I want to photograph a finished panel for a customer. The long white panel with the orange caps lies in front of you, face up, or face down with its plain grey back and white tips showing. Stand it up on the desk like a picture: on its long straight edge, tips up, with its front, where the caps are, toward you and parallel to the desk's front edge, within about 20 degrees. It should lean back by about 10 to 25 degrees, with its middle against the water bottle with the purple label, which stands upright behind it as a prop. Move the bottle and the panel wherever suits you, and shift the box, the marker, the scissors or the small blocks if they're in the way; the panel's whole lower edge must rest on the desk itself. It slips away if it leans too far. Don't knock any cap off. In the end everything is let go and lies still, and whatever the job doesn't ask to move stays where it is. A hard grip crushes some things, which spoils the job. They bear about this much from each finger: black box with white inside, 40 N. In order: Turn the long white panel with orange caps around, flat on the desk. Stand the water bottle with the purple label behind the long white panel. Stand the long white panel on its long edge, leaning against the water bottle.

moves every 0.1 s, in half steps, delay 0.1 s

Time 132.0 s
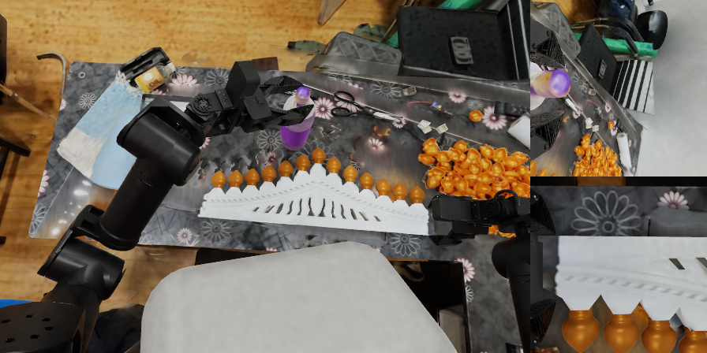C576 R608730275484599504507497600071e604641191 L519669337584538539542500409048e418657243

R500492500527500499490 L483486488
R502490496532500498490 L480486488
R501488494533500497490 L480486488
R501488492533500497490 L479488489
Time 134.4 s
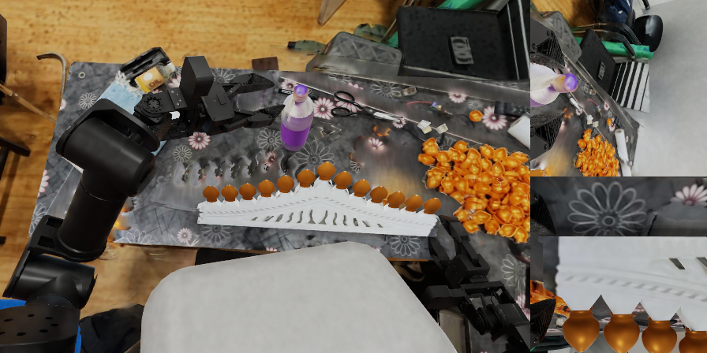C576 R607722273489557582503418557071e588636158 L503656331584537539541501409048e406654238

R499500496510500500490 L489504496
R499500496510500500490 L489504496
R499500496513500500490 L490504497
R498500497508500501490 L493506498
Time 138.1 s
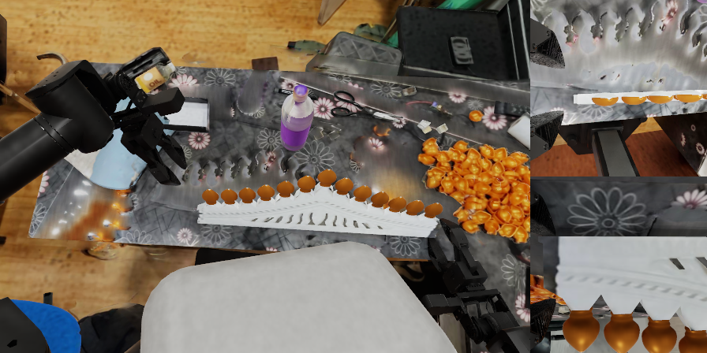C576 R607722272489549587503413549071e587637158 L442698296538580454492453412048e381618255

L471500495497500505500e496490501
L496500501
hold
hold
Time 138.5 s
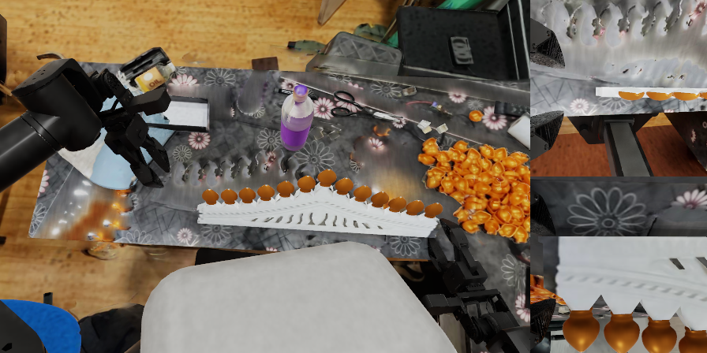C576 R607722272489549587503413549071e587637158 L435698295535580451495450414048e379616254

hold
L529534485e512520503
L588610441498500501500e534566498
L637660387e554602488
L625630381495502497500e548590480
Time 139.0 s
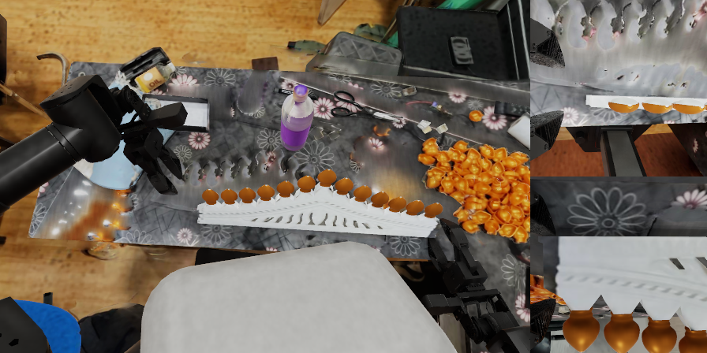C576 R607722272489549587503413549071e587637158 L449716286534581453497451413048e383623254

L564556432e522544485
L516510485
L504498505
hold
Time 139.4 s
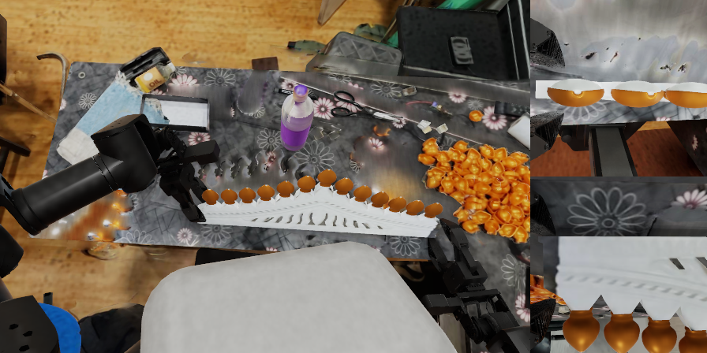C576 R607722272489549587503413549071e587637158 L456723277535580451496449414048e387631252

hold
L503500500500500500460
L503500500500500500460
L502500499500502500461
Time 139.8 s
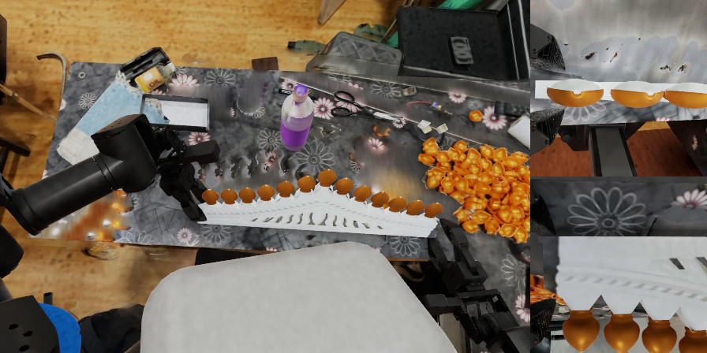C576 R607722272489549587503413549071e587637158 L456723277535580451496449414020e387631252

L500500500500502500480
L501500502500500500483
L501498502500500500483
L502500499500500500483
L502500499
R501498502500500500514
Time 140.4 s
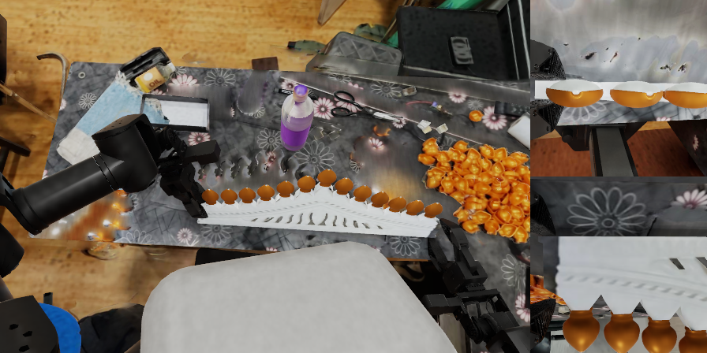C576 R607722272489549587503413549071e587637158 L456723277534580451495450414018e387631252

R500494503500500500514
R502490496500500500513
R503492485499500498507
R507490477
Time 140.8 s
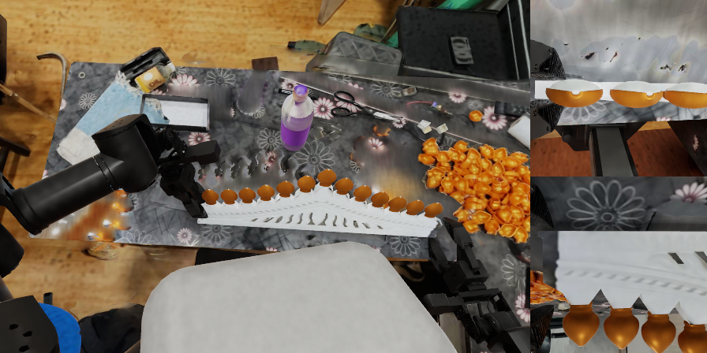C576 R607720272488548587503413549084e587636157 L456723277534580451496449414018e387631252

R509486475
R510486474
R508490478
R513488484 L499498506503500500490
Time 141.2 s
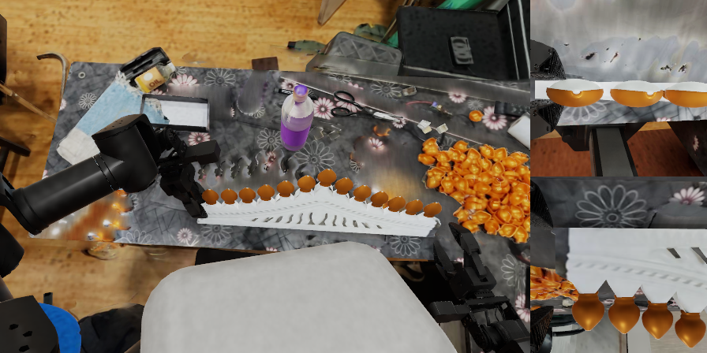C576 R609716268489548587503413549085e587633154 L456723277534580451496450414018e387631252

R517484489 L499498511504500499490
R521482491 L494496515507500499490
R519482492 L491496517507500499490
R519482492 L491496517507500499490
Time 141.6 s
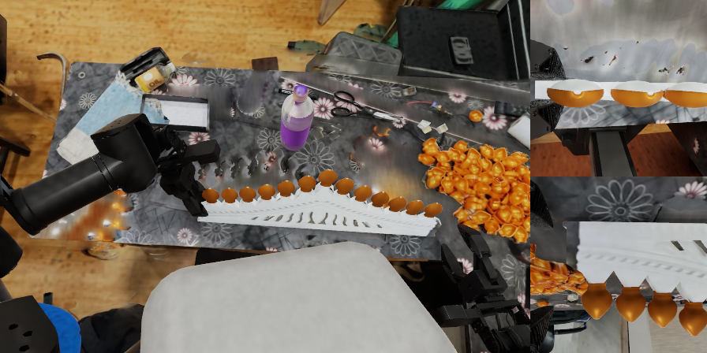C576 R612711268489548587503413548085e588631153 L456723279534582454495453412018e387631252

R518482491 L492498516507500499490
R518484491 L490498520508500501490
R519484492 L489498521506500501490
R521482494 L487498526506500501490
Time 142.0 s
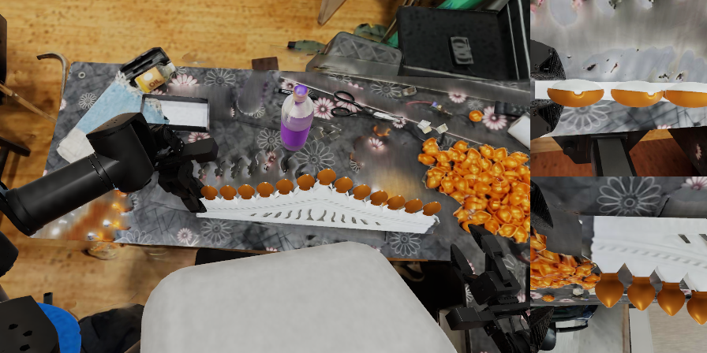C576 R616707267489548587503413548085e590628152 L455723282534584457494457410018e386630252

R521482494 L485496530507500502490
R519482492 L485496530508498501490
R521482491 L485498530508498501490
R517488492 L487500523
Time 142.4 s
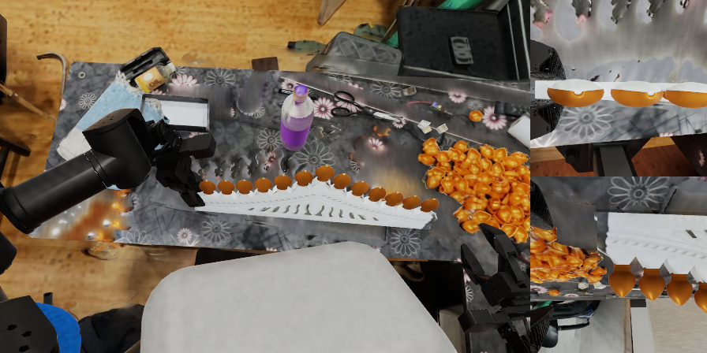C576 R619702267489548587503412548085e592626152 L454723286534585461494460408018e386629252

R509498493 L487500526506500501490
R502506493 L485500532507500499490
R502506493 L484498535507500499490
R502506493 L483498536508498501490
